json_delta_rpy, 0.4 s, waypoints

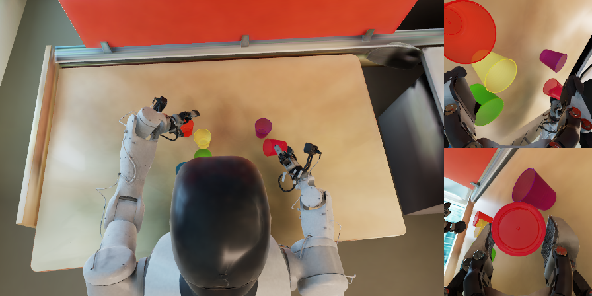R 458 -279 114, 91 38 -18, 10 -62 -78, 60. L 579 83 152, 36 -58 -74, 35 -65 68, 101. Camera 6 -10 1323, 36 -2 -93, -6 -100 0

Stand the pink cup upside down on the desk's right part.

{"right": {"position": {"x": -6.3, "y": -32.3, "z": -15.0}, "rotation": {"roll": -16.9, "pitch": 6.0, "yaw": -2.0}, "grip": 0.41}, "left": {"position": {"x": 11.8, "y": 18.1, "z": -14.9}, "rotation": {"roll": 18.0, "pitch": -1.6, "yaw": -1.7}, "grip": 0.85}}
